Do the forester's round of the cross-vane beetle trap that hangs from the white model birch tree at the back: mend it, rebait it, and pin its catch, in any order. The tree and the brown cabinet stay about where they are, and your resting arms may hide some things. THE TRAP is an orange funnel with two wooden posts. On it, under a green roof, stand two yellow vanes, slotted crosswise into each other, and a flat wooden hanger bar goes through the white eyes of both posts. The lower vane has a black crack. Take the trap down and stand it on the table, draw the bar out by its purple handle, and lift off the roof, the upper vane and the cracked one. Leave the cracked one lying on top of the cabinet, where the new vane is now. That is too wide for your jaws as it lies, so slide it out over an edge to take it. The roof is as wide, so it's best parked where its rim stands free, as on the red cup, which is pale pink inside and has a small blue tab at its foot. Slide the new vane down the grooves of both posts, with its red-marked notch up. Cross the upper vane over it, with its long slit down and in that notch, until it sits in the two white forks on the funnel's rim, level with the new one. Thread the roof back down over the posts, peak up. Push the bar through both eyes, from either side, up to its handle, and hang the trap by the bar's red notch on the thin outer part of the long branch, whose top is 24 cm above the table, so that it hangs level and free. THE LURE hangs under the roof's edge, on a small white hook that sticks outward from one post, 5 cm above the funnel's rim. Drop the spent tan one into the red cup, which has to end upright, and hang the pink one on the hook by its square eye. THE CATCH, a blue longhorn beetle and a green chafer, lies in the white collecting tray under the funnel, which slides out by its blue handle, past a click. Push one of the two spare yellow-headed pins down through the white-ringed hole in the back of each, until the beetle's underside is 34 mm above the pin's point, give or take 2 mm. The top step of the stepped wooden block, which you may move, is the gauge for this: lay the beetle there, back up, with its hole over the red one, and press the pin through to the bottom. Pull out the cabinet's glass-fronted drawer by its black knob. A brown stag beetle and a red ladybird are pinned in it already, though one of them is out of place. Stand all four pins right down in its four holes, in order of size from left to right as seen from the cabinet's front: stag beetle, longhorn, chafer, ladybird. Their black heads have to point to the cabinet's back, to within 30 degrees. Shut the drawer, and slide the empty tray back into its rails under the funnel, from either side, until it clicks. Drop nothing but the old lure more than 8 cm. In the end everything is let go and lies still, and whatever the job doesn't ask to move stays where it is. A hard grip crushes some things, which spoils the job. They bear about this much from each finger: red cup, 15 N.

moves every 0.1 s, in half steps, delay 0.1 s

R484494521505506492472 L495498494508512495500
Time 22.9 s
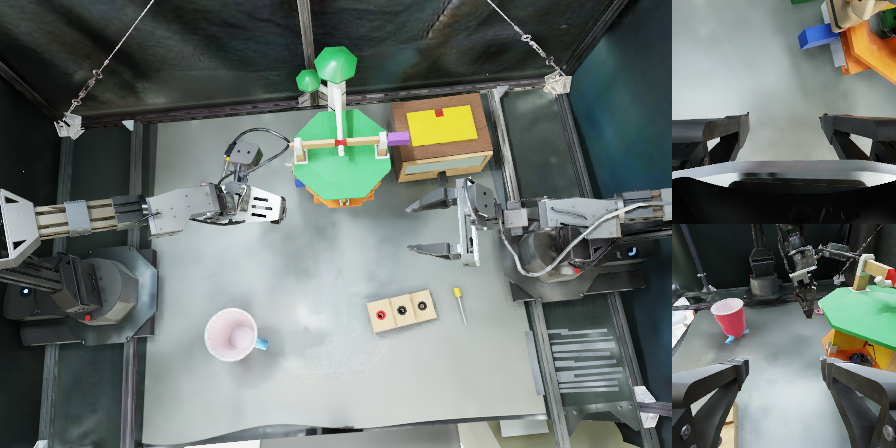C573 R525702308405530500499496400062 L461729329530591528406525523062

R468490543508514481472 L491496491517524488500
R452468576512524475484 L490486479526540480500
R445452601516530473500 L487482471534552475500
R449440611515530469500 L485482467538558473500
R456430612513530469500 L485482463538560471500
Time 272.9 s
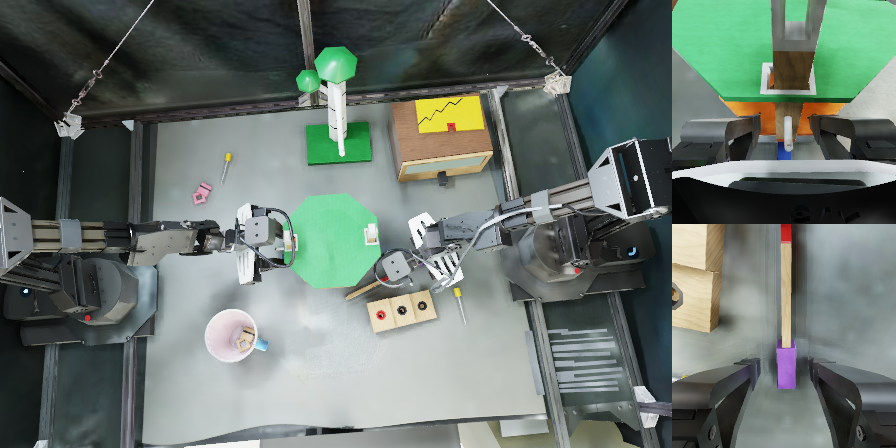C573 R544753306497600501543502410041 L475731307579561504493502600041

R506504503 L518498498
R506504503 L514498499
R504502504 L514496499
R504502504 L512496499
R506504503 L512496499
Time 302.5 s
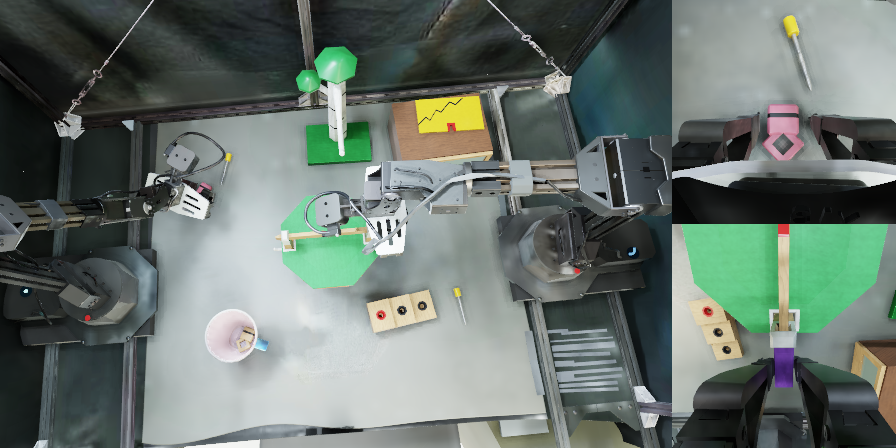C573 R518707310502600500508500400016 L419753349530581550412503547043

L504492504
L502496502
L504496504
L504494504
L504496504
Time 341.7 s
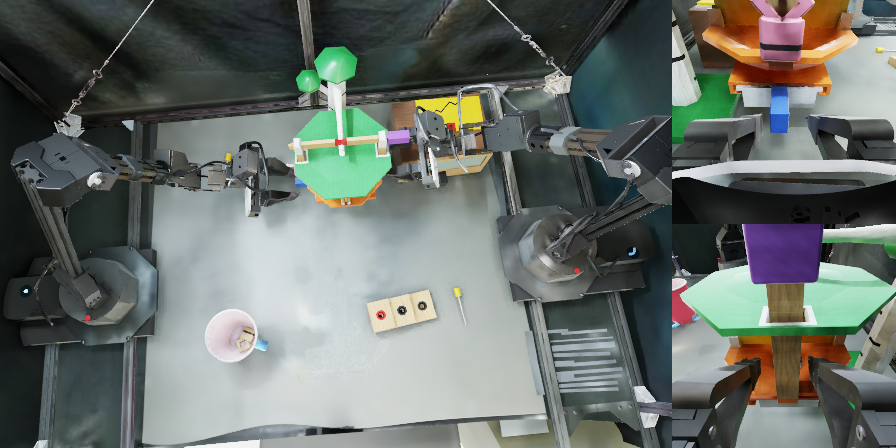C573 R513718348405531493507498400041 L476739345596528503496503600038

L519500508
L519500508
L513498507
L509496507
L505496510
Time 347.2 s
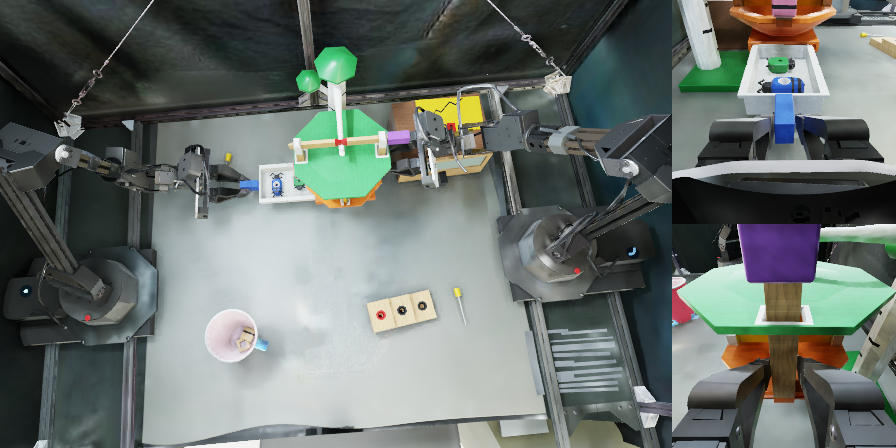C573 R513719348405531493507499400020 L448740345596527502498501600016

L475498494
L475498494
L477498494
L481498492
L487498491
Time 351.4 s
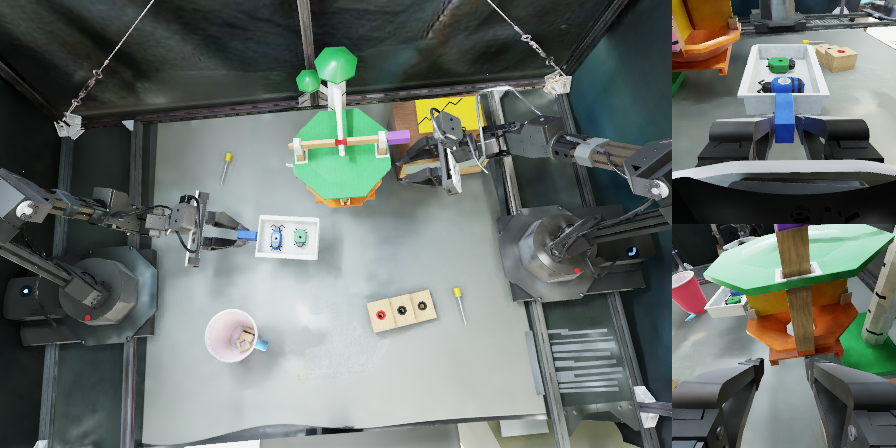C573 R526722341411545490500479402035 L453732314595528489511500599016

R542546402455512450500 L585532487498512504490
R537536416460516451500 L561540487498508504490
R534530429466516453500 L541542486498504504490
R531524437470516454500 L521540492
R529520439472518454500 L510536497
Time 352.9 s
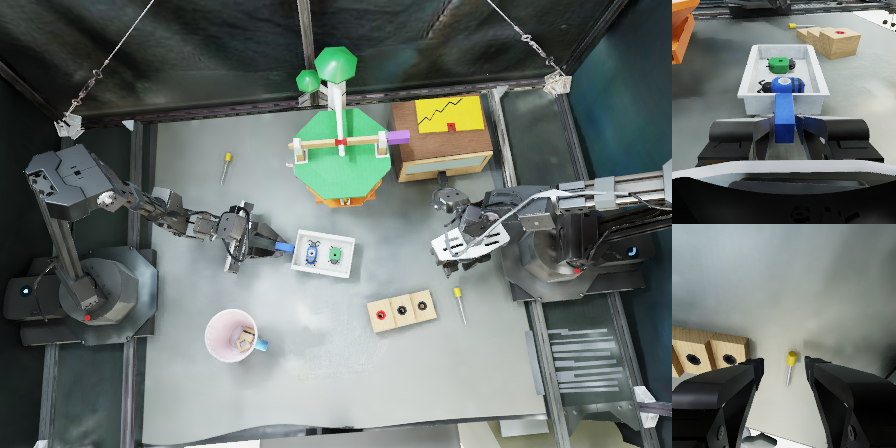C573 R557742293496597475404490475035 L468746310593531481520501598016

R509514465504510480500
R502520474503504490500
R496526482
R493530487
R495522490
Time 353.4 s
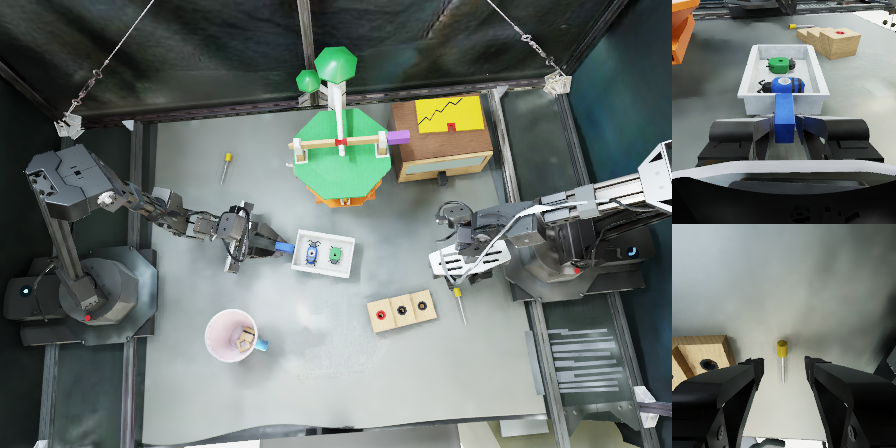C573 R559747289504597477402500482035 L468746311593531481519501598016

R499510492
R499502490
R499500490
R501500492
R499498492
R501498492
R499498492
R499498492
R499498492
R499498492
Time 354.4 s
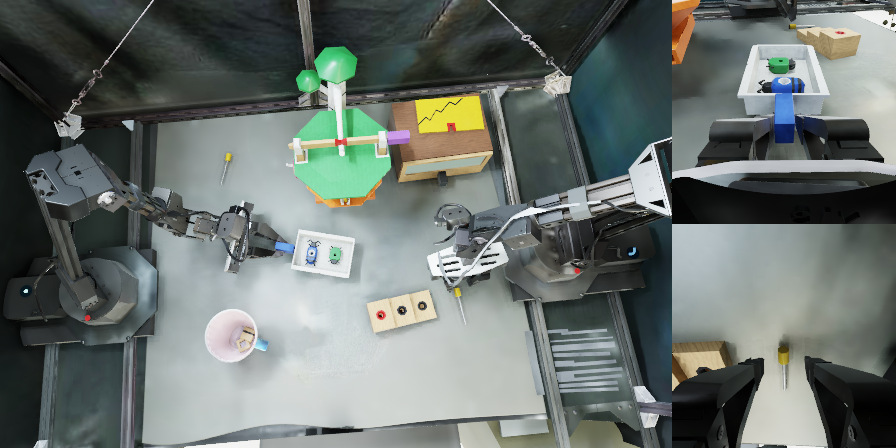C573 R559749289504597477402500482035 L468746311593531481519501598016

R499498494
R497498494
R499500494
R497498494
R498498496
R498498496
R498498496
R497498494
R499500494
R497498494
R500500496
R500500496
R498498496
R500498496
R498498496 L498504498
R498498496 L496512496500500502490
R498498496 L496514496
R498498496 L496516498500500504490
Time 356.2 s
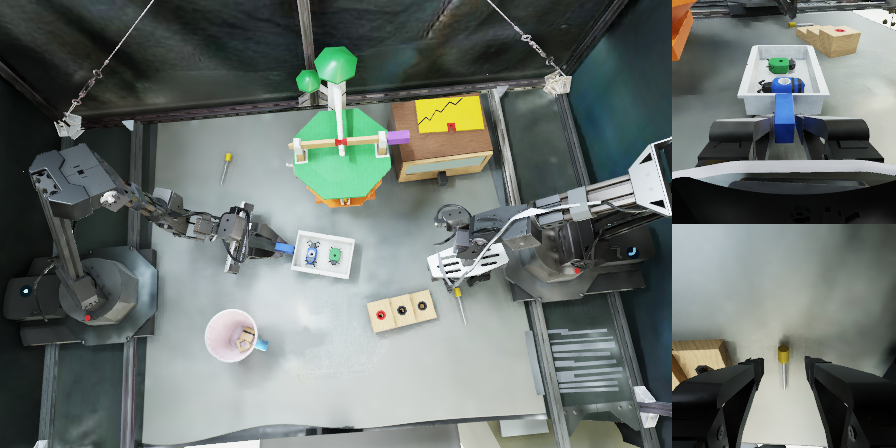C573 R559749289504597477402500482035 L468747310593531481520501598016

R500498496 L496516498
R497498494 L498510500
R500500496 L498512500
R498498496 L500512502
R499500494 L500514500
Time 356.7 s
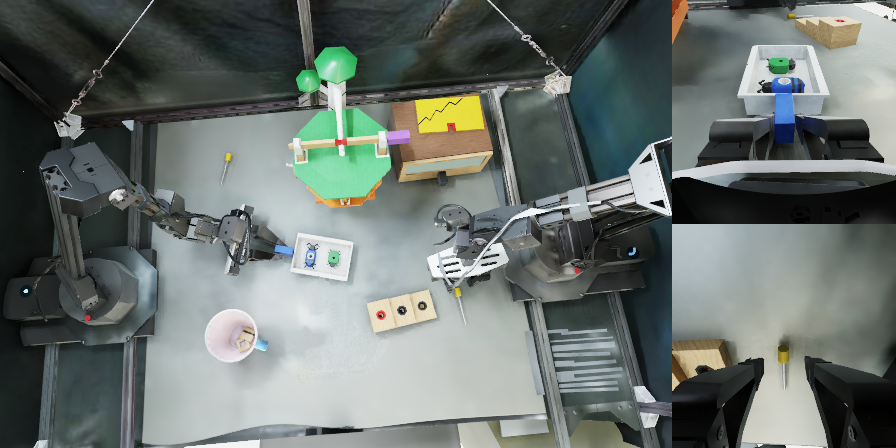C573 R559749289504597477402500482035 L467750310593532481520501598016

R498498496 L500516500
R500500496 L500500500
R497498494 L500500500500500500490
R498498496
R500500496
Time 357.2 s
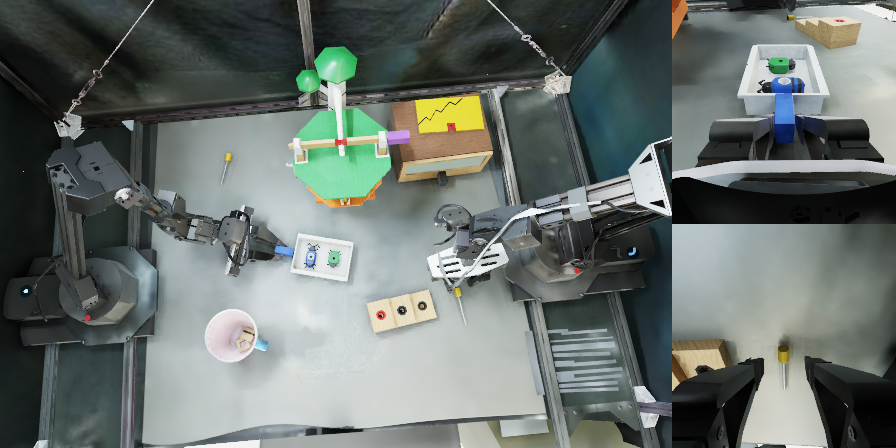C573 R559749289504597477402500482035 L468750310593531481520501598016

R498498496
R500498496
R501504492500496500491
R501508488500496500491
R503508488500496500494
R503510488
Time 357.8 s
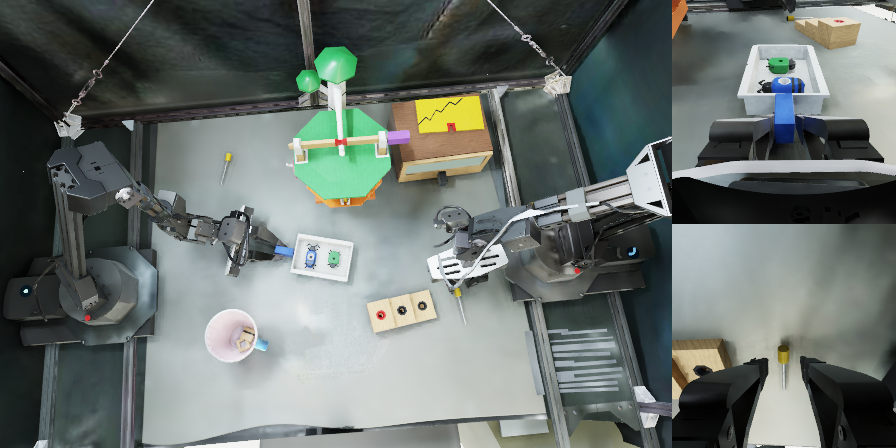C573 R559749288505597477402500481027 L468750309593531481520501598016

R501512488
R499510490
R501512490
R501514492498498500500
R501512492
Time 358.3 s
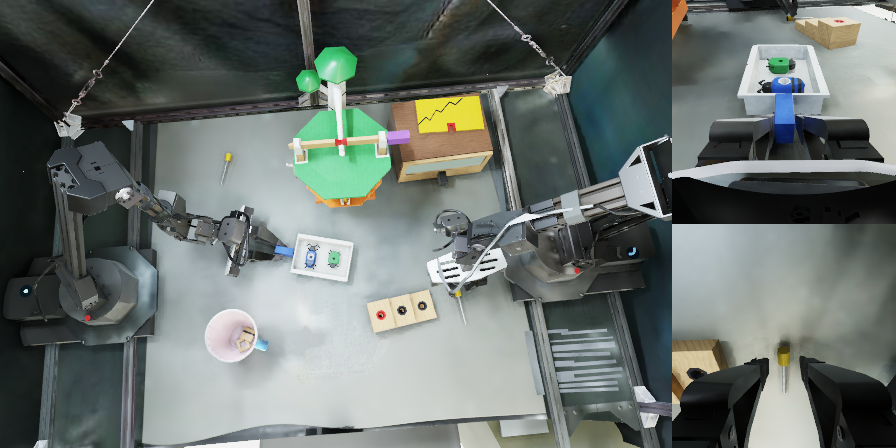C573 R559752286505597477402500481026 L468750309593531481520501598016

R501512492
R501514492
R501510492
R497512492
R499514492
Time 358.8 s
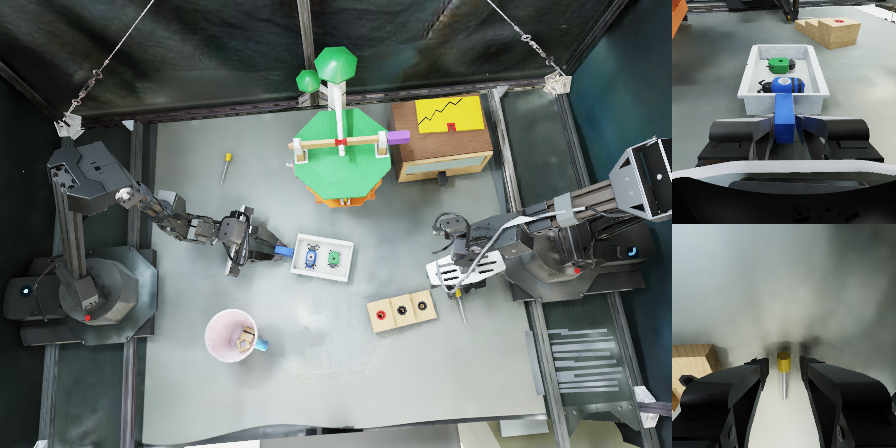C573 R559754286504597477402500481025 L468750309593531481520501598016

R500500500500500500500
R500500500
R498500498
hold
R500500498500500500475
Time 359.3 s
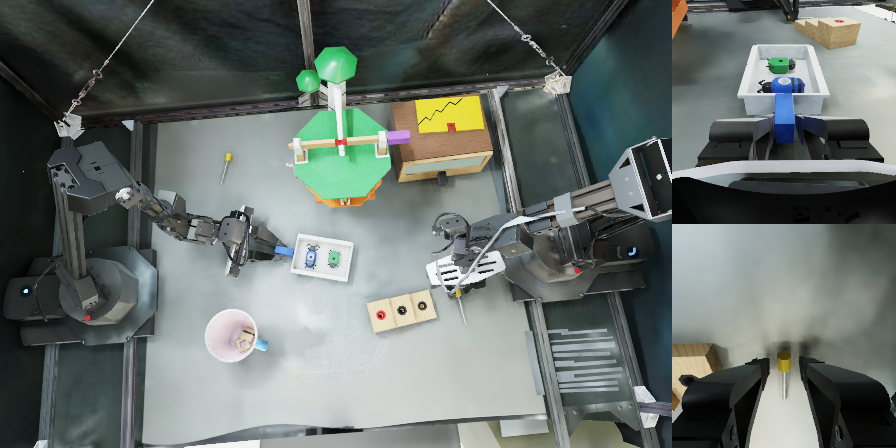C573 R559754286505597477402500481025 L468750309593531481520501598016

R500500498500500500475
R500500498500500500488
R500500498500500500489
R500500498500500500489
R500500498500500500489
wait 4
R500474498
R500450498
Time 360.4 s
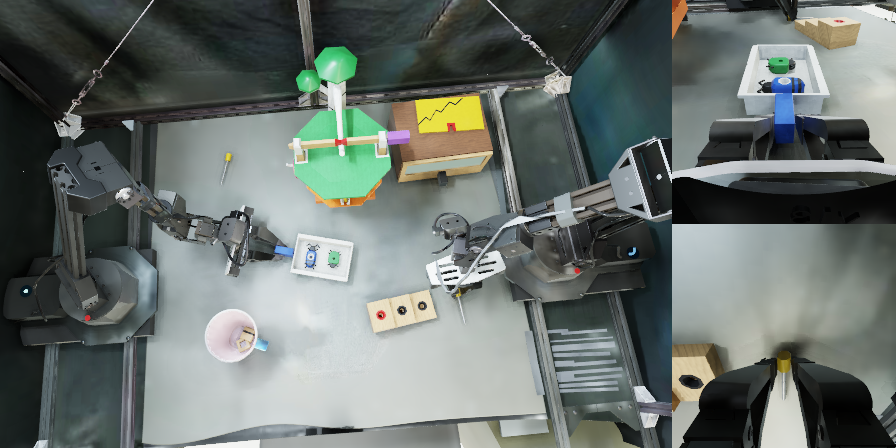C573 R560754286505597477402501481011 L468750309593531481520501598016

R486434495497494508490
R469428491495490516490
R433448488495482537490
R404468484493472553490
R387470492497468560490
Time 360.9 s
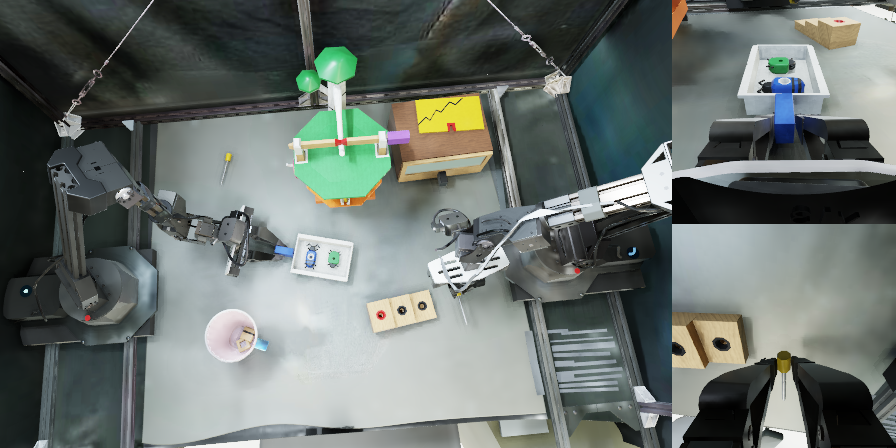C573 R553743284493596473406484471011 L468750309593531481520501598016

R378464505502470564490
R383456522511470561490
R391450536517470561490
R398448545527470558490
R402448553533474557490
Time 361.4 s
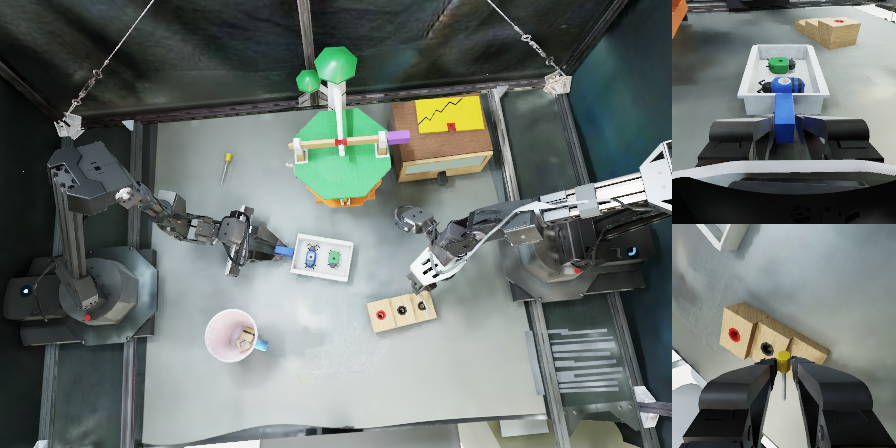C573 R531737288460588474432452444011 L468750309593531481520501598016

R409454556541476555490
R413460558545478552490
R412464554549482550490
R414468550550486548490
R407464534552484550490
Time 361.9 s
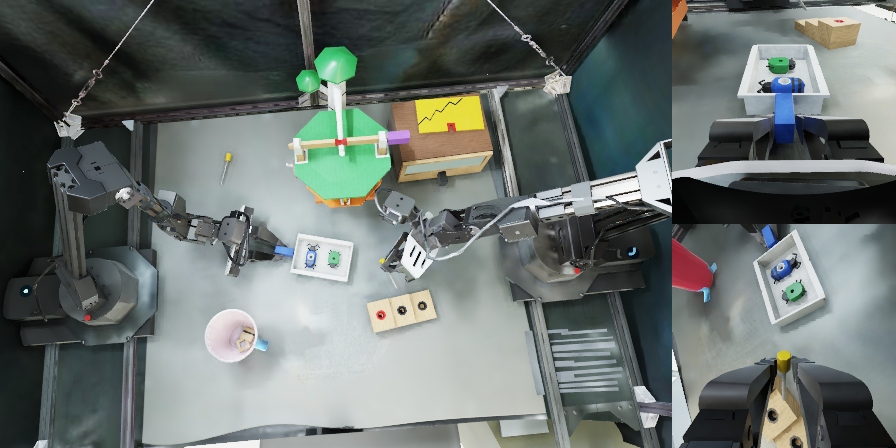C573 R516732299435576490459455421011 L468750309593531481520501598016

R401460517553482552490
R390454506553482552490
R378446503551486552490
R380448508548492544490
R387450512543496538490
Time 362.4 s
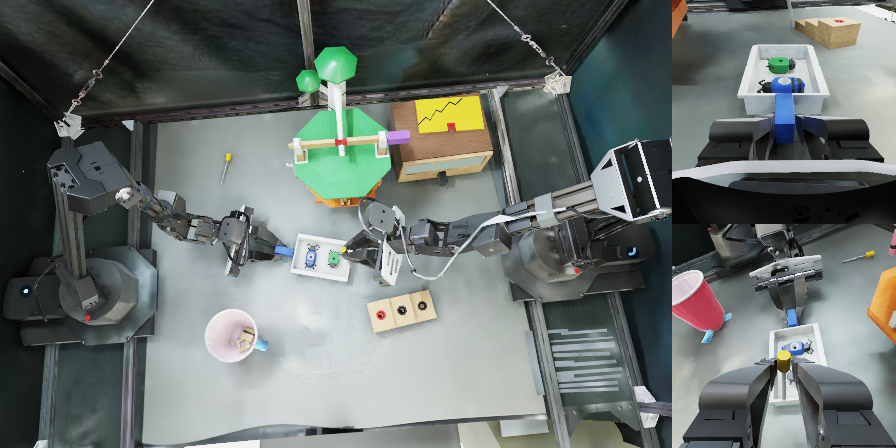C573 R494727304414550506481480404011 L468750309593531481520501598016

R409464514535500529490
R429474512526502522490
R454492504515502515490
R470500499507500511490
R480504496505500510490
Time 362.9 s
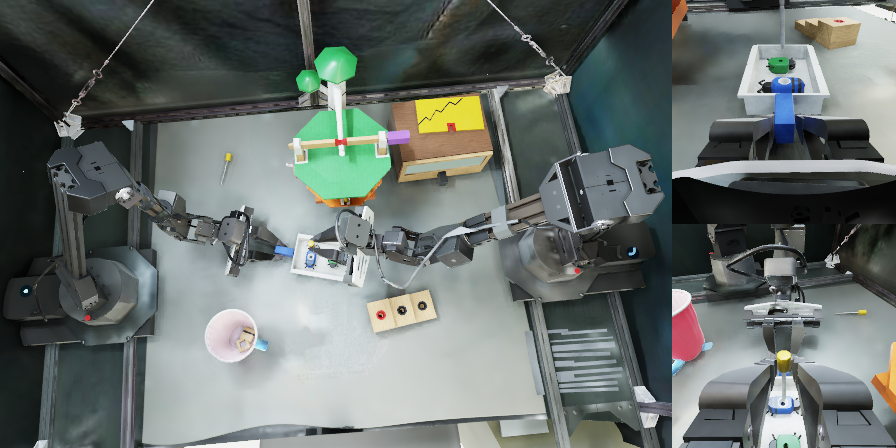C573 R480727308408536516483500401011 L468750309593531481520501598016

R483508493503498508490
R485496491501498508490
R487484493501498508490
R488476495501498508490
R488476495499500508490
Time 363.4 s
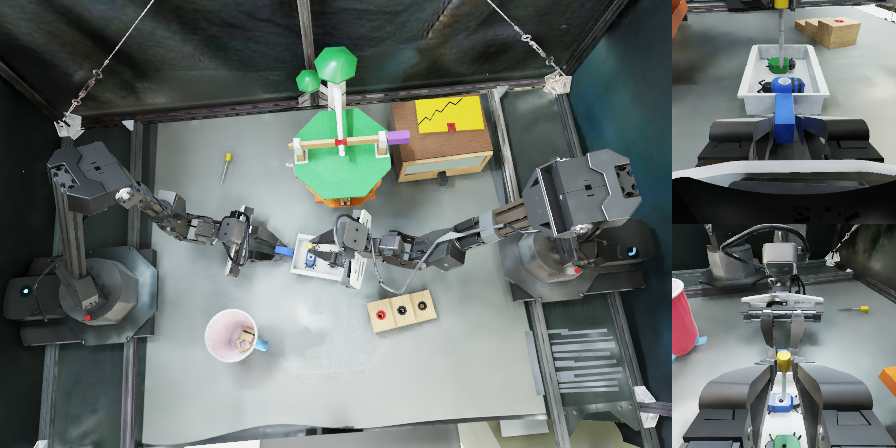C573 R479731308408535516483501401011 L468750309593531481520501598016

R489478493501500506490
R489478493501500506490
R489478493501498508490
R487478493501498508490
R487476493501498508490
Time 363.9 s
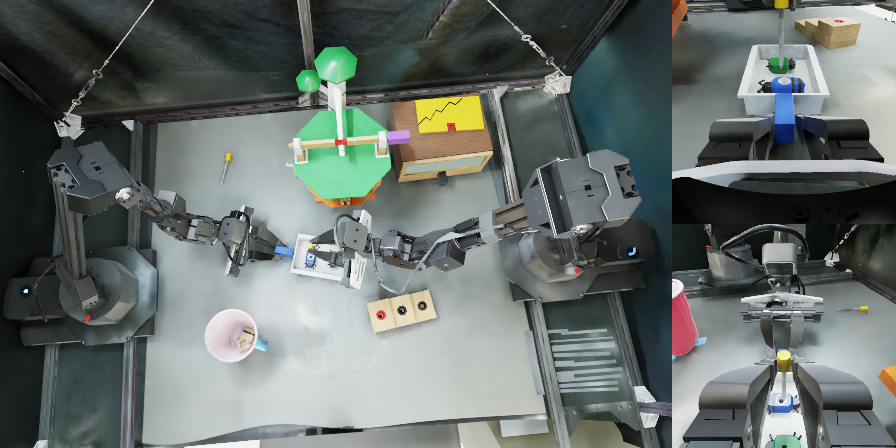C573 R479731308408535516483501401011 L468750309593531481520501598016

R489478493499498506490
R489476493499498506490
R490478495
R490476497501500506490
R490476497501500506490
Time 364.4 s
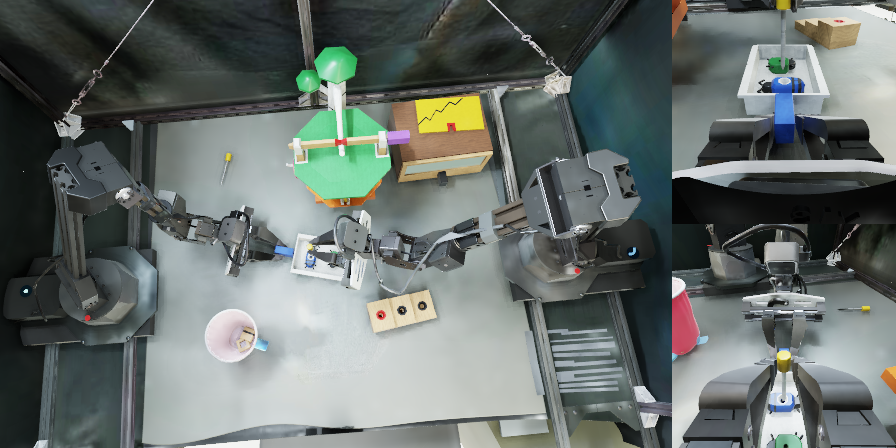C573 R479731308408535516483501401011 L468750309593531481520501598016

R490476495501500508490
R488474495501498508490
R489476493501498508490
R490478495501500506490
R490478495499500506490
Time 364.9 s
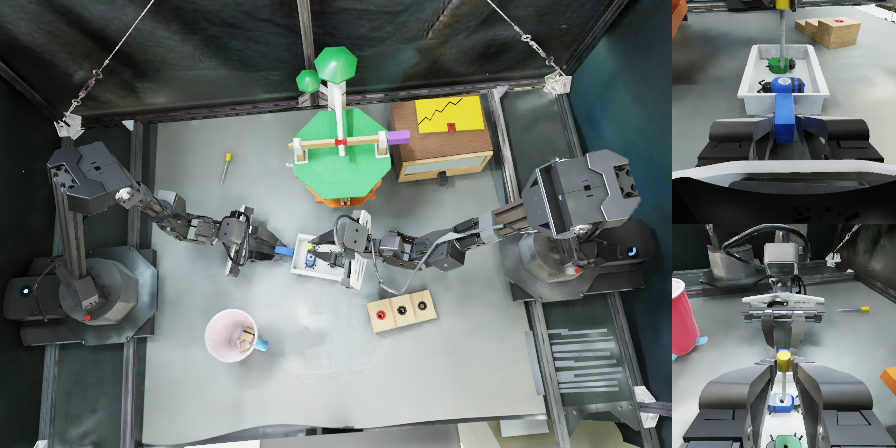C573 R479731308408535516483501401011 L468750309593531481520501598016

R489478493499498506490
R489476493501498506490
R490476495501498506490
R490476495501498508490
R488476495501500508490
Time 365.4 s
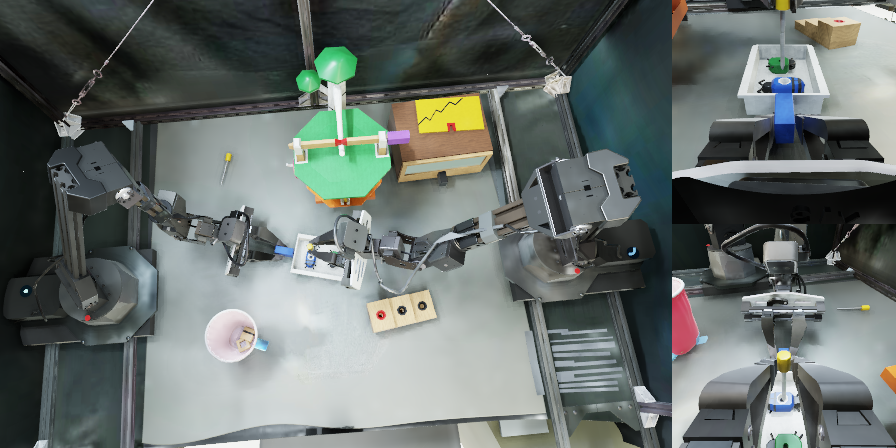C573 R479731308408535516483501401011 L468750309593531481520501598016

R490476497501500506490
R490476495501500506490
R490476495501498508490
R487476493501498508490
R490476495501498508490
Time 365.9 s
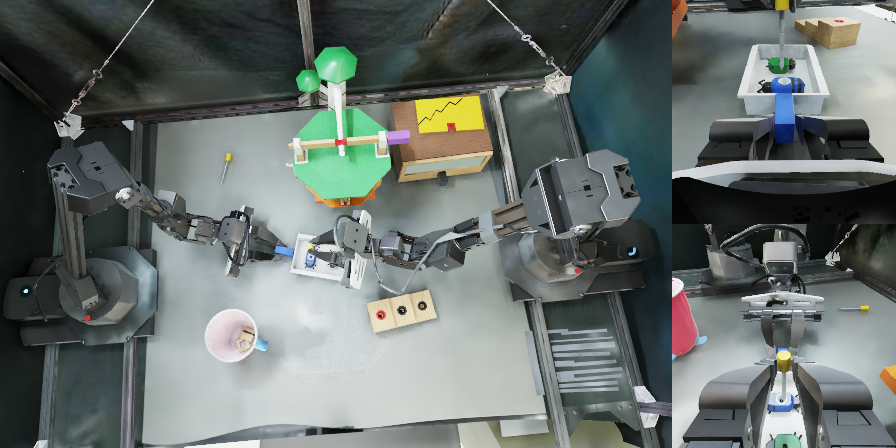C573 R479731308408535516483501401011 L468750309593531481520501598016

R490476495499500506490
R490476495499500506490
R487480493499500512490
R483482491500500518490
R485482489501500514490
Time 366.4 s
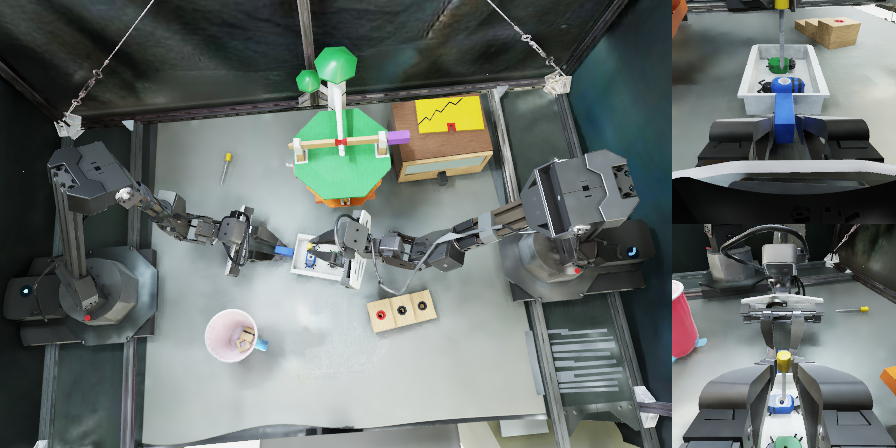C573 R478731308407532517482499402011 L468750309593531481520501598016

R489482491501500510490
R491480491501498508490
R489478493501498508490
R491480493501500506490
R492480495
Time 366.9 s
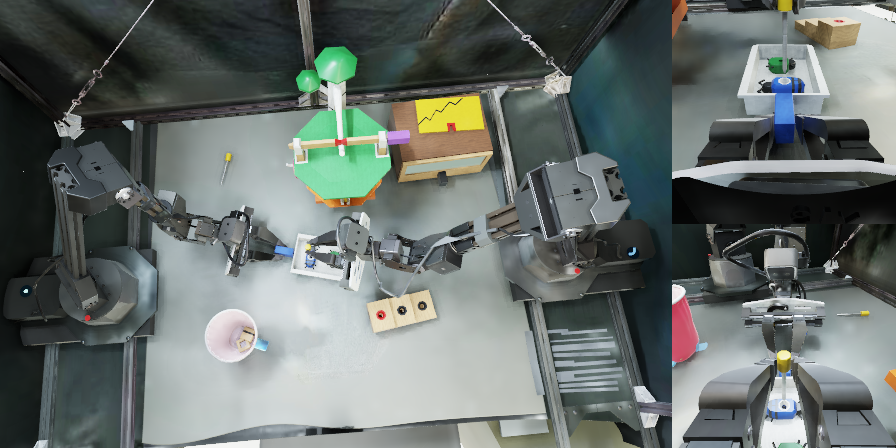C573 R478731308406530517482500402011 L468750309593531481520501598016

R492480495501498506490
R491480491501498506490
R491478493501498506490
R492480495501498506490
R490478495501498506490
R492478495501500506490
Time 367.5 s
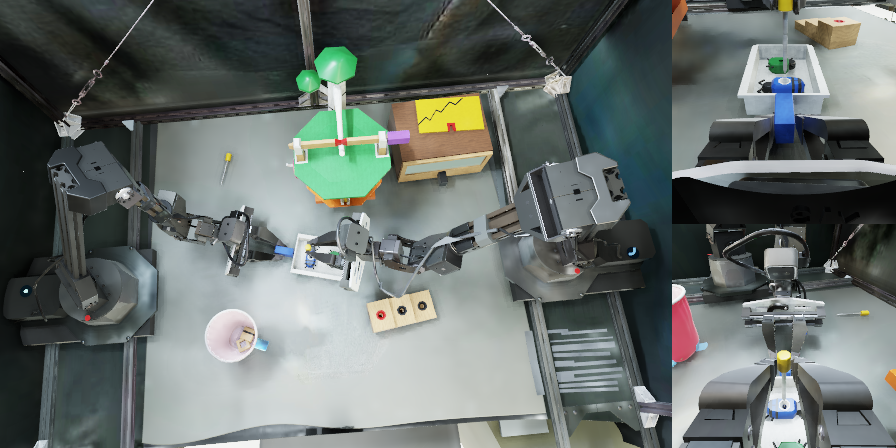C573 R478731307406530517482500402011 L468750309593531481520501598016

R492480495499500506490
R492480495
R491478493501498506490
R492480495501498506490
R492478495501498506490
R492480495501498506490
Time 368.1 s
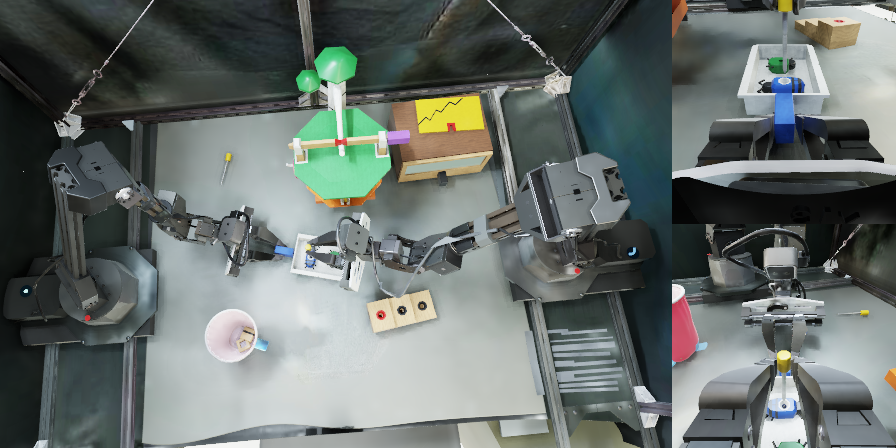C573 R478731307406530517482500402011 L468750309593531481520501598016

R490478497501500506490
R492478495499500506490
R492478497499500506490
R492480495501498506490
R492480495501498506490
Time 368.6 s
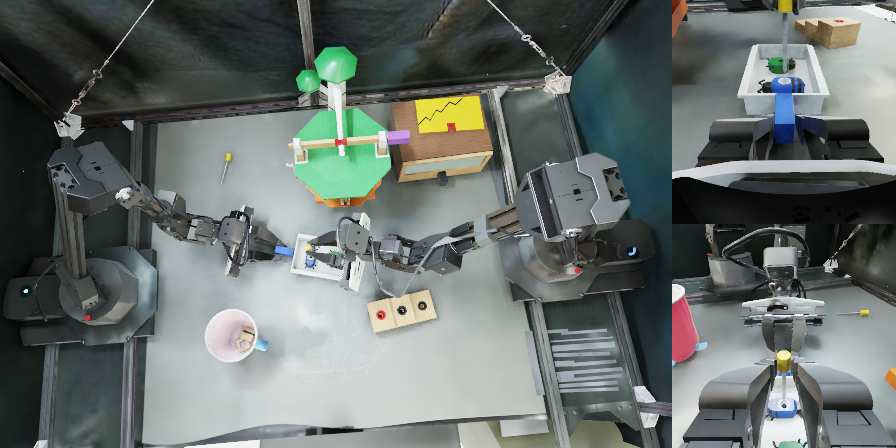C573 R478731307406530517482500402011 L468750309593531481520501598016

R492478495501500506490
R490478497501500506490
R492478495499498506490
R491478493501498506490
R492480495501498506490
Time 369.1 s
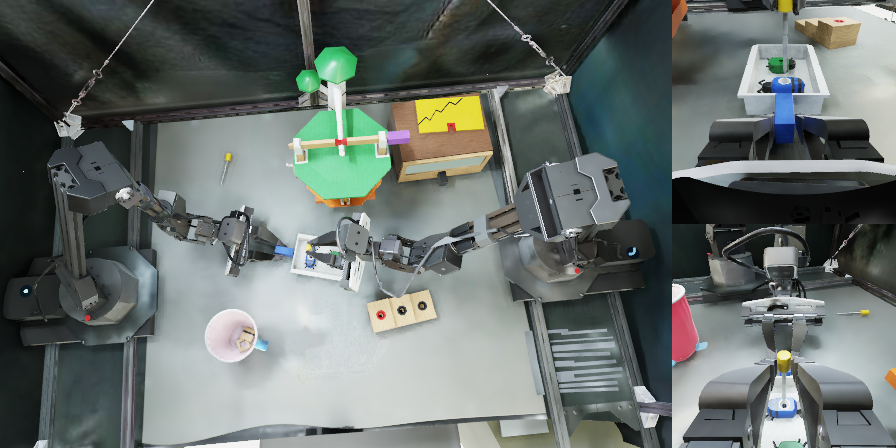C573 R478731307406530517482500402011 L468750309593531481520501598016

R492478497501500506490
R492480495501500506490
R494484497
R494488499501498506490
R496494498498498504490
R496494500
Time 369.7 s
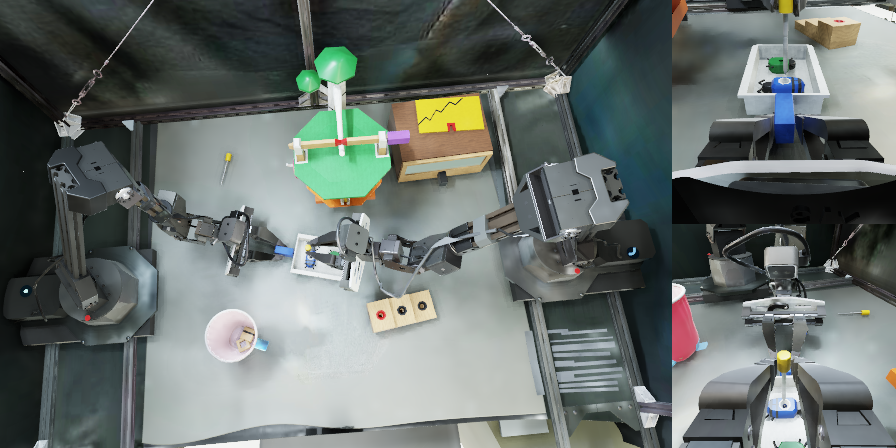C573 R478732307406530517482499402011 L468750309593531481520501598016

R498494500
R496494502
R496496502
R496496500
R496498500
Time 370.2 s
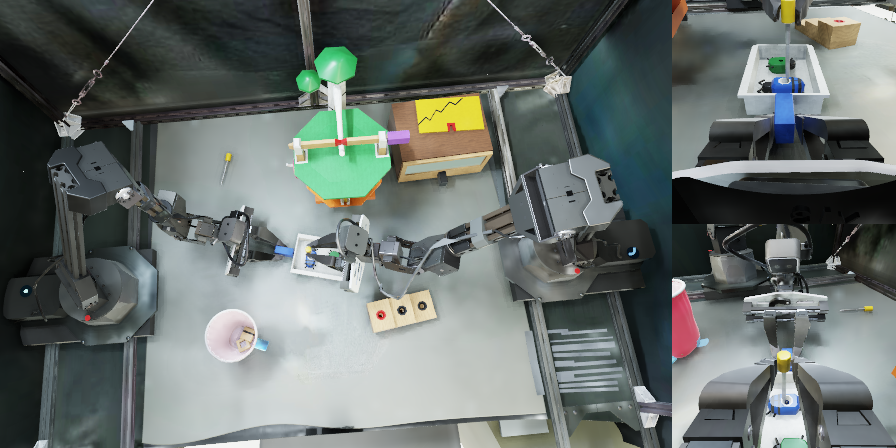C573 R478734307406531516483499402011 L468750309593531481520501598016

R496498502
R496500502
R496500500
R496498502
R496498502
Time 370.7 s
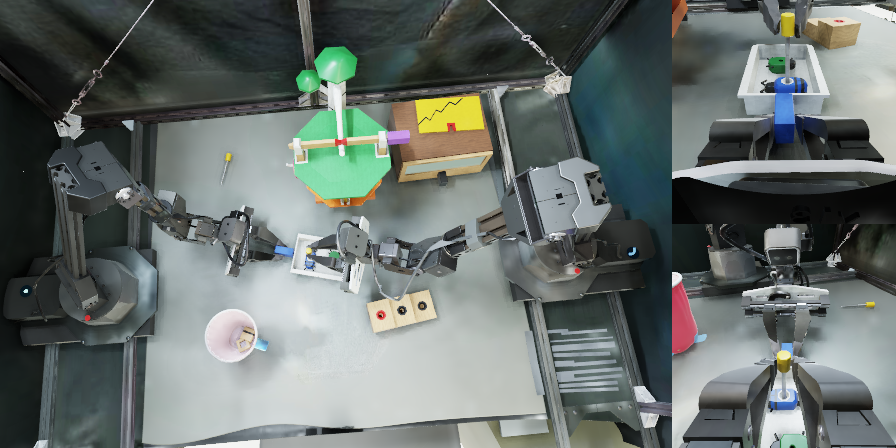C573 R478737307406530516483499402011 L468750309593531481520501598016

R498502502
R498502502
R492498503
R488500501500500504490
R490506501
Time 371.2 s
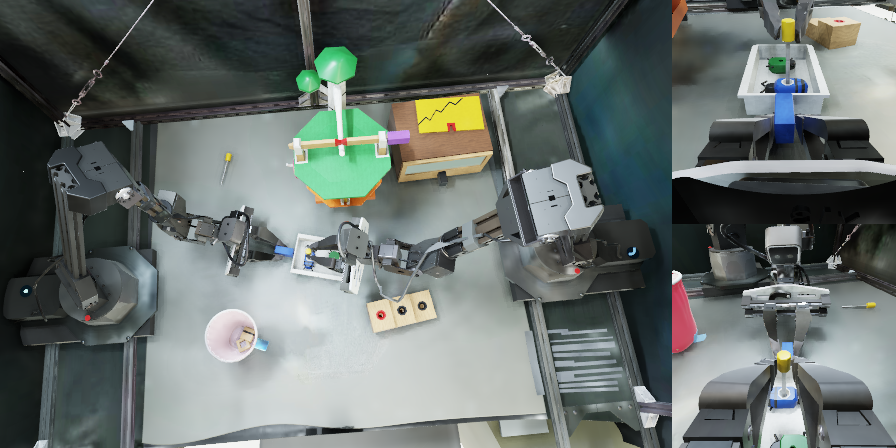C573 R478737307405528516483499401011 L468750309593531481520501598016

R492510501
R498512500
R500500500
R500500500500500500490
hold
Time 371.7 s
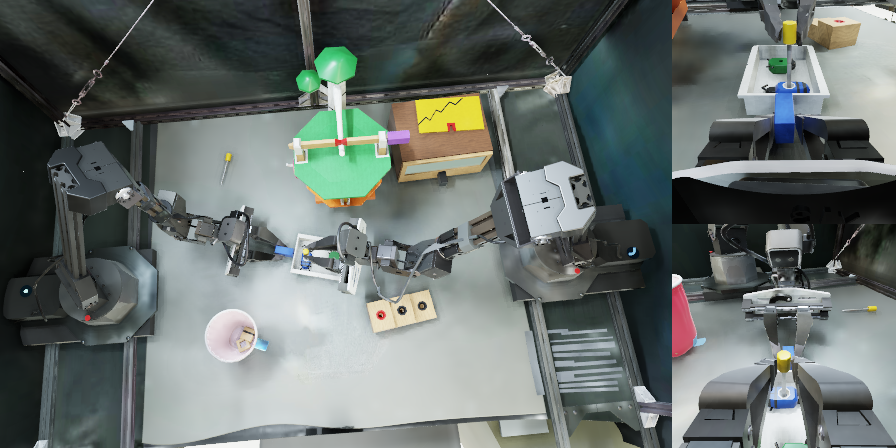C573 R476737307405526516483499401011 L468750309593531481520501598016

hold
R500480500
R500460500
R502442498
R500420496
R516422477500492504490
R534432457500486502490
